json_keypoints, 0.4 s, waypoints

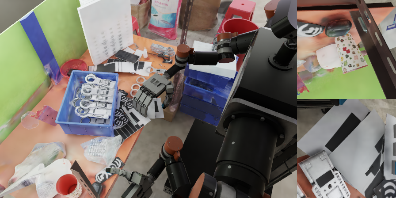R 411 -10 27, -6 11 -99, -75 -66 -3, 89, tips -100 -50 144, -131 -157 144, -103 -174 142, -74 -188 139. L 386 485 148, 94 2 -33, -13 95 -30, 144, tips -105 35 147, -157 204 127, -127 222 126, -95 234 127. Camera 128 617 1039, 28 -53 -80, -88 -47 0
{"right": {"points": [419.1, -23.7, 145.8, 452.2, 25.8, 28.2, 370.6, -46.5, 25.3], "thumb": [-100.0, -49.8, 144.5], "index": [-131.2, -157.0, 144.5], "middle": [-103.3, -173.9, 142.0], "ring": [-73.8, -188.2, 139.2]}, "left": {"points": [272.7, 482.6, 188.1, 375.2, 563.0, 123.5, 396.3, 407.5, 172.6], "thumb": [-104.6, 35.3, 147.1], "index": [-156.8, 204.5, 127.2], "middle": [-127.0, 221.8, 126.3], "ring": [-94.5, 234.4, 126.7]}}

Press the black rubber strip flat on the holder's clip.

{"right": {"points": [414.3, -21.4, 146.2, 446.3, 27.5, 27.6, 366.1, -48.7, 26.2], "thumb": [-99.8, -50.6, 144.1], "index": [-130.8, -156.5, 144.5], "ring": [-73.4, -187.6, 139.2]}, "left": {"thumb": [-104.5, 35.5, 147.1], "index": [-157.1, 204.9, 126.9]}}
